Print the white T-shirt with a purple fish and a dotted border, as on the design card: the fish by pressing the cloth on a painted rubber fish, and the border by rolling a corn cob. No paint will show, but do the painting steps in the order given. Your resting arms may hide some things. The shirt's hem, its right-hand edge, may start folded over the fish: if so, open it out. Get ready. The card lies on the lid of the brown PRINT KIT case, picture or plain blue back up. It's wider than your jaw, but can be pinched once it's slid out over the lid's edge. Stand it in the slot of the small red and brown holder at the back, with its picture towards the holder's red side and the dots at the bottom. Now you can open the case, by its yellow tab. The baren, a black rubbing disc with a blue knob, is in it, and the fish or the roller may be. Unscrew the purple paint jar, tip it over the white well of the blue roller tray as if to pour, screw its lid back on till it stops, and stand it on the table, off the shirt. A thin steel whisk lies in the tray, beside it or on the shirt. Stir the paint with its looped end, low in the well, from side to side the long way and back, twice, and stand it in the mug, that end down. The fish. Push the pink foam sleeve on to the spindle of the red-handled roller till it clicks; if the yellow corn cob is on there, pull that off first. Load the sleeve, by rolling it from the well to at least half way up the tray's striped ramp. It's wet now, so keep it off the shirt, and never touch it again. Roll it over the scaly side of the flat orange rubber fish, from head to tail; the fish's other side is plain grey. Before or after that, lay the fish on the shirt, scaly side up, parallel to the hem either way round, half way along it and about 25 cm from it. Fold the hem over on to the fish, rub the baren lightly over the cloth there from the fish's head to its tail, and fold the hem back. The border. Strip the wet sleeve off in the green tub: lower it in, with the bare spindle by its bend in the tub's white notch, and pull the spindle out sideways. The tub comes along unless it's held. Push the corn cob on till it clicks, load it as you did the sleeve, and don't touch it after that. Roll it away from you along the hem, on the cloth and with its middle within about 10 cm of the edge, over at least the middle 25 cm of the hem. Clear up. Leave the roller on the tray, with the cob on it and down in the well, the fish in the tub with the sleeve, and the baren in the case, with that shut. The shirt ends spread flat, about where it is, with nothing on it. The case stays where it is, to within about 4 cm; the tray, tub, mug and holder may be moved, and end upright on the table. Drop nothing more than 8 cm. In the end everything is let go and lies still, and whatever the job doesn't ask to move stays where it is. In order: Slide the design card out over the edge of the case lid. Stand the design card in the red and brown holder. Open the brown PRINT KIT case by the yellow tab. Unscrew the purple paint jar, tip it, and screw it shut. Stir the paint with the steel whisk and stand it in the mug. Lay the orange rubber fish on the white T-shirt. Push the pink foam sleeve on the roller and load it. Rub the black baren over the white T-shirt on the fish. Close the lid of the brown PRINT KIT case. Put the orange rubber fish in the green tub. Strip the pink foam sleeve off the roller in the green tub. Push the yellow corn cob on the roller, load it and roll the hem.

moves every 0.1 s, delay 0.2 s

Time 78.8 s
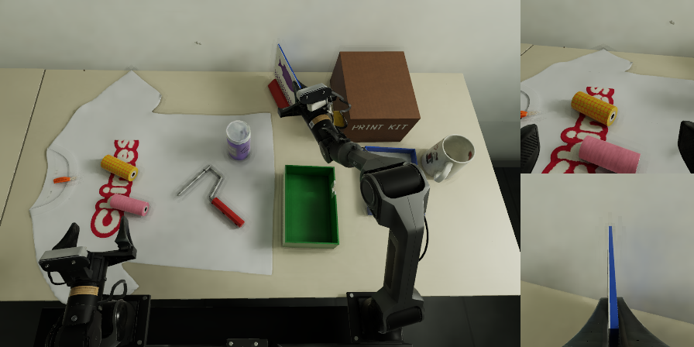C567 R531685399463512592593502537005 L422674297490525596599495512100

R501505498
R501504498
R501504498
R501504498
R500504498
R500502499
hold
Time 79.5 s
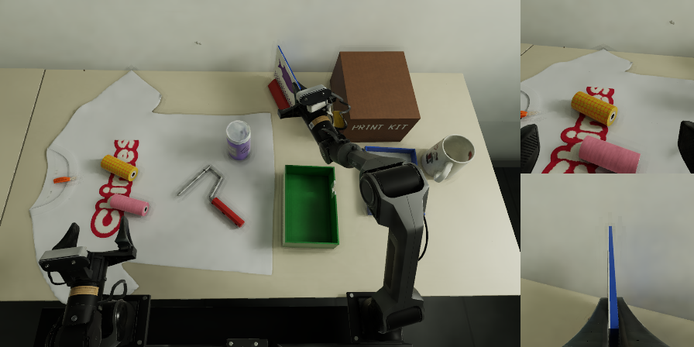C567 R531686398463513592593502537005 L422674297490525596599495512100

hold
hold
R500501500500500500526
R500501500500500500526
R500500500500500500518
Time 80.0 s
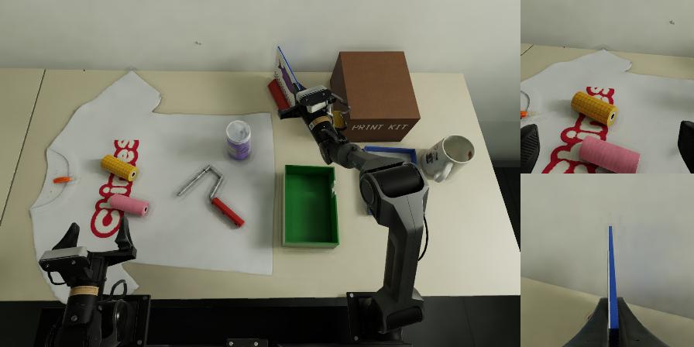C567 R531686398463513592593502537012 L422674297490525596599495512100

hold
hold
hold
hold
